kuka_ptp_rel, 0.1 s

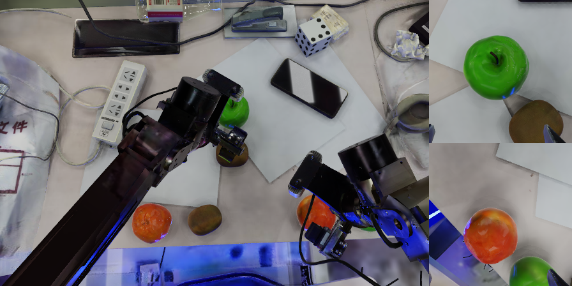R joints 15 70 65 -73 -3 -31, 221 -240 144, 14 9 -99, 71 -70 3, 83. L joints -42 124 112 -42 -2 3, 421 -67 117, 41 -36 -84, -68 -73 -2, 83. Camera 189 -33 756, 28 -5 -96, -17 -98 0

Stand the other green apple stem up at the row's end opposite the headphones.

R: PTP_REL {A1 0.05, A2 -0.19, A3 0.23, A4 -0.34, A5 -0.02, A6 0.23}
R: GRIP(83.8)
L: PTP_REL {A1 -0.03, A2 2.07, A3 3.43, A4 -1.33, A5 -0.04, A6 -0.40}
L: GRIP(83.8)
